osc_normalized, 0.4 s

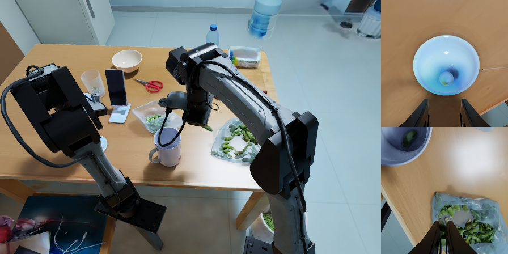R 263 97 186, 15 0 -99, 99 5 15, 9. L 163 476 90, 0 0 -100, -45 -89 0, 31. Camera -124 -6 698, 57 19 -80, 32 -95 0

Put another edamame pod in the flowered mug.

[-0.128, 0.192, -0.004, 0.086, 0.050, 0.014, 0.85, 0.000, 0.000, 0.000, 0.000, 0.000, 0.000, 0.35]
